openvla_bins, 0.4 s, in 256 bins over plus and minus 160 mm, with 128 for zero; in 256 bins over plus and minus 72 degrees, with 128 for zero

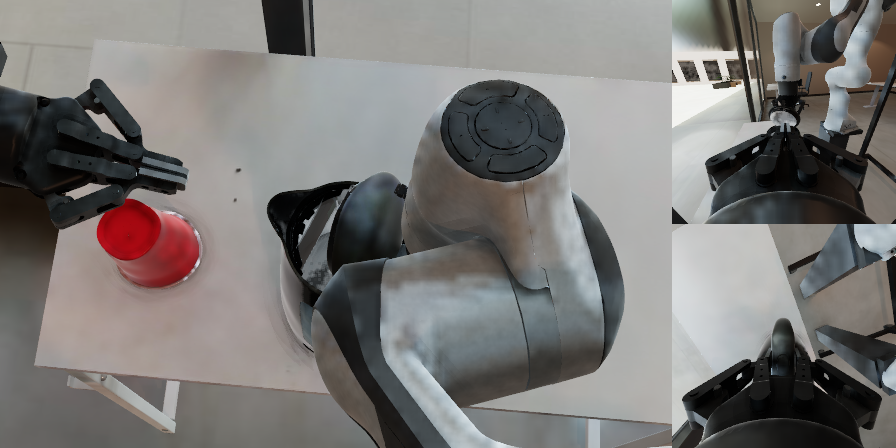R 90 51 841, -1 32 95, -46 84 -29, 31. L -140 -40 768, 97 24 8, -21 94 -27, 1. Camera 1019, 0 -32 -95

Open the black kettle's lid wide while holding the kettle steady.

118 138 124 128 137 155 64 127 128 128 128 128 128 1
